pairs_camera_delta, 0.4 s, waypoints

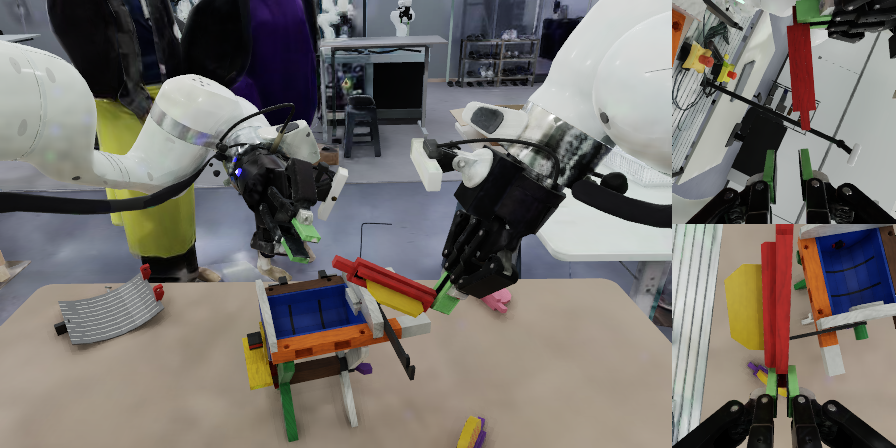R 119 81 550, -47 80 37, -6 -45 89, 11. L -38 23 565, 40 57 -71, 44 -81 -40, 22. Camera 567, -2 -90 -44

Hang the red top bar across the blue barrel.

R: position x=-21 y=-2 z=+3 rotation rx=+3.5 ry=-6.3 rz=-3.6 grip=-11 | L: position x=-4 y=+5 z=-16 rotation rx=-4.0 ry=+5.4 rz=+2.9 grip=-1
